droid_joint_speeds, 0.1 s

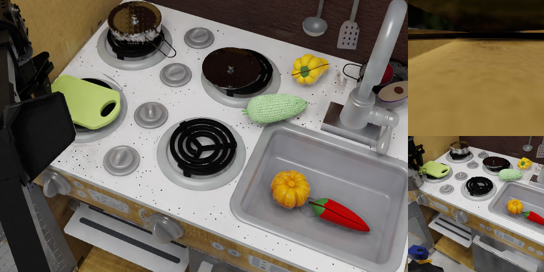R joints 44 46 -29 1 72 -46, 325 321 128, 2 1 -100, 100 0 2, 27. Camera -5 -86 672, 55 24 -80, 41 -91 0

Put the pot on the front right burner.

[0.02, -0.02, 0.01, 0.01, 0.01, 0.02, 1.00]
